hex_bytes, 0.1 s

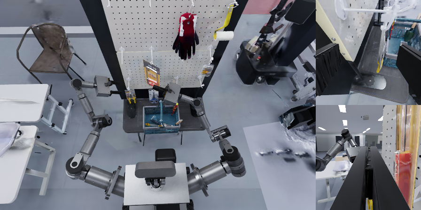R -23 909 631, -94 -22 27, 28 0 96, 0. L -291 1013 701, 79 55 27, 26 8 -96, 72. Camera 1399, 0 88 48, 100 0 0

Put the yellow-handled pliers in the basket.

800800800800800800FFF7E484183A79D892808002
